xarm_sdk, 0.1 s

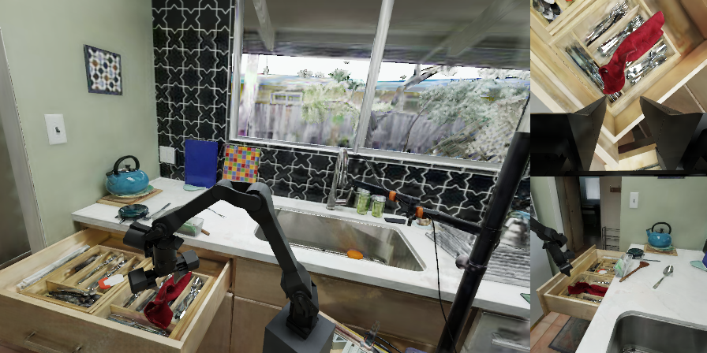R 378 177 10, 25 -12 -96, -24 -97 6, 48. Camera -194 474 554, 58 -76 -28, -77 -63 9
arm.set_servo_cartesian([378.0, 176.8, 10.3, 176.4, -15.5, -12.8])
arm.set_gripper_position(471)

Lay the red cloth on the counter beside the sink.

arm.set_servo_cartesian([429.0, 138.4, 18.9, 185.8, -14.3, -34.6])
arm.set_gripper_position(473)
